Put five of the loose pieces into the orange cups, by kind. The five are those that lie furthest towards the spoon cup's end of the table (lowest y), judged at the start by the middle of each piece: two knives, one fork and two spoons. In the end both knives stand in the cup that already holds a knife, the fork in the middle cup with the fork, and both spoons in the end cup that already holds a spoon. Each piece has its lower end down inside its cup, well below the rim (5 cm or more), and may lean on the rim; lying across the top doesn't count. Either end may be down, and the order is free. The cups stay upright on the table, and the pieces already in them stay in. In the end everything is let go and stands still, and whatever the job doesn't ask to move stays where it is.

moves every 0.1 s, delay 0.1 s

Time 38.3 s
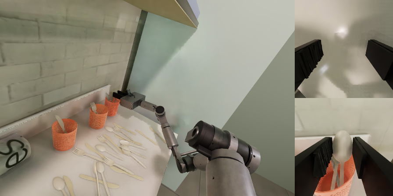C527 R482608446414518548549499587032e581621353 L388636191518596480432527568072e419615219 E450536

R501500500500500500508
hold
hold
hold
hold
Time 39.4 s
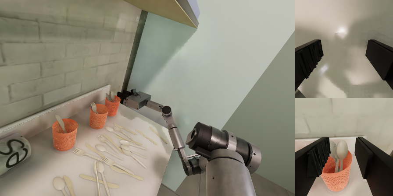C527 R491602442414518548549500587040e591620351 L388636191518596480432527568072e419615219 E450536

R549503480493504490500
R550522482489507484500
R550529484487508482495
R549531486486507481495
R548532486486507481493
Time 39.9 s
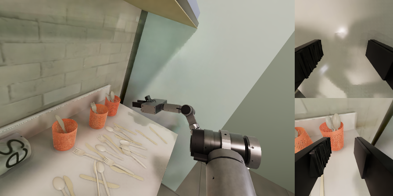C527 R517609431427547550558504581037e612610347 L388636191518596480432527568072e419615219 E450536

R548531486487508481495e521478503
R548531485486508481493
R547530485486507482495
R546530486486506482494
R546529486486505483495
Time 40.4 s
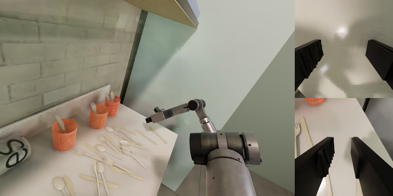C527 R544627422457581540570502571026e623597349 L388636191518596480432527568072e419615219 E450536

R538524488489503487500
R531520490490501490500
R521513493493500493500
R512507496496500496500
R506504498
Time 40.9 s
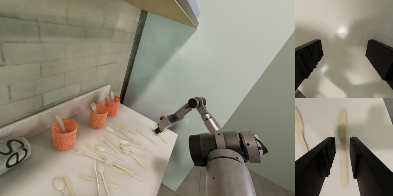C527 R560637417476594525573501568023e627590352 L388636191518596480432527568072e419615219 E450536

R501501500
hold
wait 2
R501501500498500498500
R501502499496500496500
R500504499492499491500
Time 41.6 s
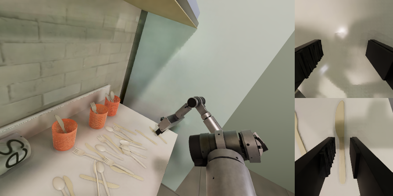C527 R562638416479595522573500568023e626587355 L388636191518596480432527568072e419615219 E450536

R501506498487499487500
R501505500487499487500
R501505501489499488500
R500506501494499493500
R500507501498500498500
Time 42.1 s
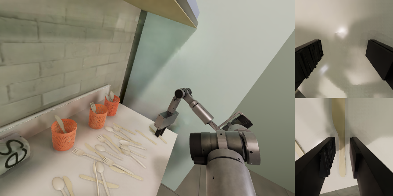C527 R562642415498600502572500569023e618579370 L388636191518596480432527568072e419615219 E450536

R501504500499500499495
R501500500499500499495
R501500500499500499495
R501499500500500499495
R501500499500500500495
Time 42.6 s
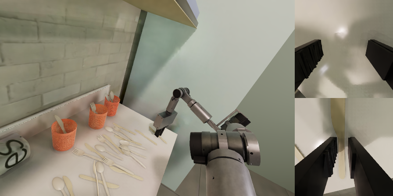C527 R562643416500600500572500570017e617578372 L388636191518596480432527568072e419615219 E450536

R501500500500500500495
R501500500500500499495
R500500500500500500495
R500499500500500500495
R500500500500500500495
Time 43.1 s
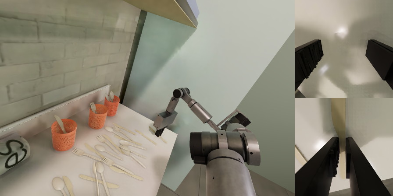C527 R562643416500600501572500570010e617578372 L388636191518596480432527568072e419615219 E450536

R500500500500500500495
R500500500500500500495
R500497500500500500508
R500493500
R500488500
R500483500
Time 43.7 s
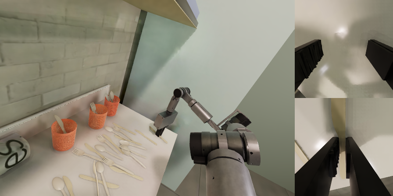C527 R562642415499600500572500570010e617578372 L388636191518596480432527568072e419615219 E450536

R500486501
R499491501
R499496500
hold
hold
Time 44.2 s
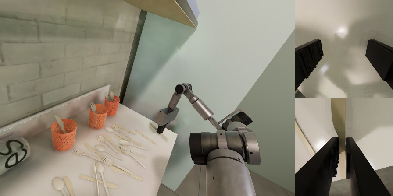C527 R562636416499600500572500570010e617576373 L388636191518596480432527568072e419615219 E450536

hold
R495498499
R490497496501499502500
R479493492503497505500
R470490488503496506500
R460486484504494508500
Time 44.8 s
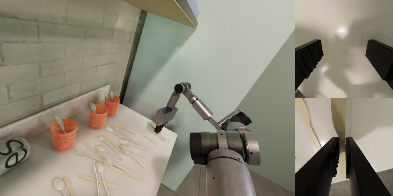C527 R556634413495600502570502571010e616577374 L388636191518596480432527568072e419615219 E450536

R452483480506493510500
R449482479506492511500
R449482478506492511500e484510508
R449481479506492510500e481508510
R447480479506492511500
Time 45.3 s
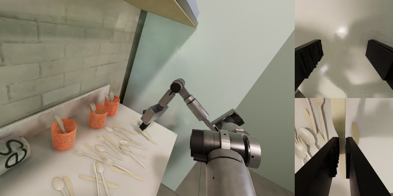C527 R529625401475596511559506580010e610580377 L388636191518596480432527568072e419615219 E450536

R448481479507493511500
R449481479507493510500
R448480479506492510500
R448480479506492511500e471498516
R449480479507492511500e462513513
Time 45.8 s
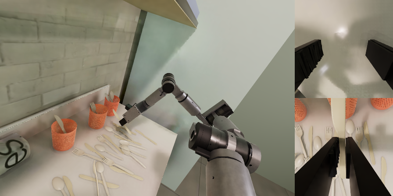C527 R500614390455588517546507589010e598577385 L388636191518596480432527568072e419615219 E450536

R446478479507492512500
R445477479506492512500
R446478477506492511500
R446478476506492511500
R446478476506492512500e445529487
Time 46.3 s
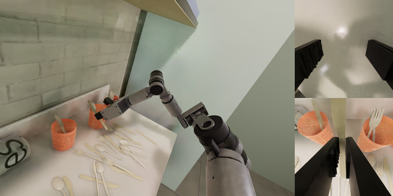C527 R472604378435574519531503595010e574588387 L388636191518596480432527568072e419615219 E450536

R447482476505492512500e450531481
R447485475503492511500
R456490480503493509500
R464494483502494508500e476521479
R477498489501496505500e482521479
